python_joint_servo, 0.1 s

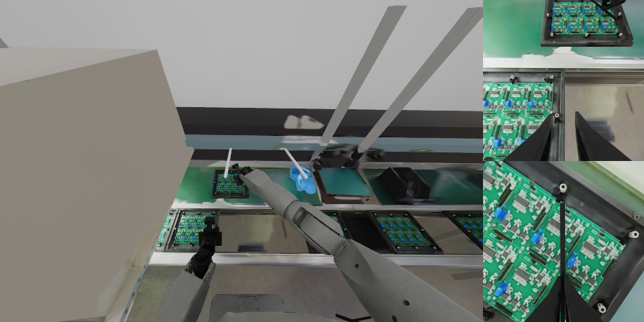R joints -45 -4 56 45 -36 -46 0, 755 66 54, 44 24 -87, 56 -83 5, 4. L joints -28 19 -14 -119 23 29 -25, 419 189 104, 81 0 -58, 0 -100 0, 25. Torso joints -202. Base. Camera 159 58 827, 72 -1 -70, 0 -100 1
right.servo_j([-0.783, -0.076, 0.979, 0.781, -0.631, -0.795, -0.004])
right.gripper.move(0.004)
left.servo_j([-0.488, 0.331, -0.250, -2.068, 0.400, 0.513, -0.429])
left.gripper.move(0.025)
torso.move(-0.202)
base.move(0.000, 0.000, 0.000)

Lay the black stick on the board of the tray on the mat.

right.servo_j([-0.771, -0.077, 0.979, 0.795, -0.632, -0.794, -0.004])
right.gripper.move(0.000)
left.gripper.move(0.026)
